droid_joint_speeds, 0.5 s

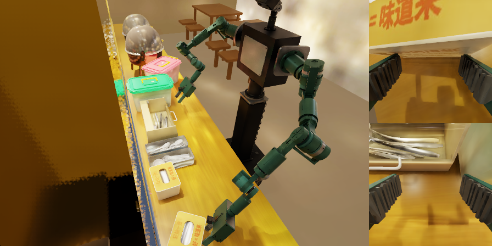R joints -47 60 17 -112 12 94 87, 438 -257 142, 61 -2 -79, -1 -100 1, 71. L joints 9 26 51 -62 -153 2 67, 592 713 59, 59 2 -81, -48 -80 -37, 72. Camera 802 1058 1012, -23 -74 -63, -95 30 0

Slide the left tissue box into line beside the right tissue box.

[0.00, 0.00, 0.00, 0.00, 0.00, 0.00, 0.00, 0.10, -0.28, -0.04, 0.34, -0.25, -0.16, -0.18, -0.07, 0.10]
